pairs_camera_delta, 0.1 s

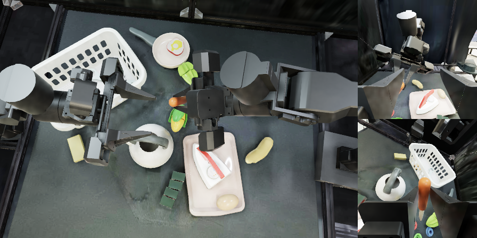R 1 -35 518, -80 -1 60, -8 -99 -13, 16. L -55 -7 438, 100 9 0, -9 95 -29, 62. Camera 712, 2 -27 -96

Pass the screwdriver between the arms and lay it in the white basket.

R: position x=+0 y=+14 z=-72 rotation rx=-10.2 ry=-15.3 rz=+3.6 grip=-16 | L: position x=+0 y=+0 z=+0 grip=+1
